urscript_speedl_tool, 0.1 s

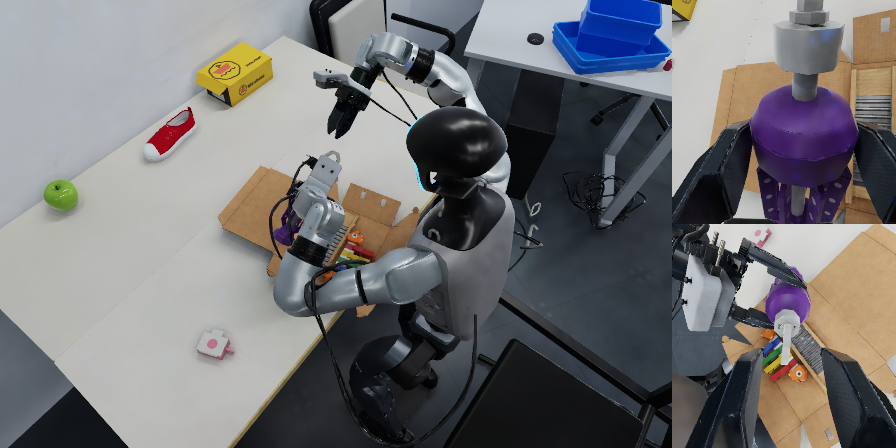R -1 660 721, -46 68 -56, -39 41 82, 35. L -52 767 644, -4 68 73, 86 40 -33, 57. Camera 958, 0 81 59, 100 0 0

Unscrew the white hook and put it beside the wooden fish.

speedl(in_tool([-0.009, 0.008, 0.012, 0.02, -0.05, 0.08]), a=5) # right
rq_move(144) # right
speedl(in_tool([-0.010, -0.004, 0.001, -0.09, -0.04, -0.22]), a=5) # left
rq_move(129) # left
